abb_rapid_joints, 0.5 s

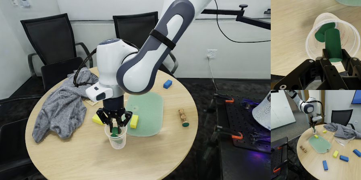R joints 2 38 16 -108 4 147 -85, 605 218 121, -2 20 -98, -100 -9 0, 28. Camera 405 574 651, 23 -73 -64, -96 -27 -3
MoveAbsJ [2.1,38.2,15.6,-107.8,3.7,146.8,-85.4], vmax, fine, tool0;
g_MoveTo 28.4;

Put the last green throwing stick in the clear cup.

MoveAbsJ [3.3,38.3,14.3,-107.2,2.7,146.4,-84.8], vmax, fine, tool0;
g_MoveTo 0.0;
